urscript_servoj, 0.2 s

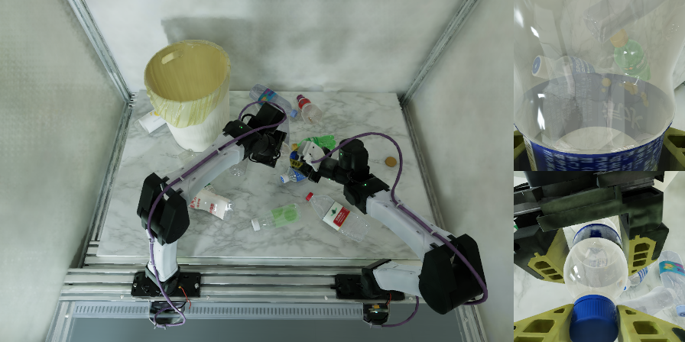R joints 26 74 45 6 -29 -33, 330 -74 211, 54 76 -36, 83 -43 35, 27. L joints -39 109 101 -48 4 -105, 370 -22 184, 37 -41 -83, 79 -33 51, 53. Camera -119 47 953, 48 -1 -88, 1 -100 1
servoj([0.4540, 1.3001, 0.7901, 0.0960, -0.5054, -0.5840]) # right
rq_move(181) # right
servoj([-0.6776, 1.9088, 1.7669, -0.8392, 0.0659, -1.8300]) # left
rq_move(110) # left

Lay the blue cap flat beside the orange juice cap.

servoj([0.4587, 1.2816, 0.7747, 0.0943, -0.4892, -1.2916]) # right
rq_move(255) # right
servoj([-0.6807, 1.9089, 1.7653, -0.8363, 0.0609, -1.8225]) # left
rq_move(221) # left
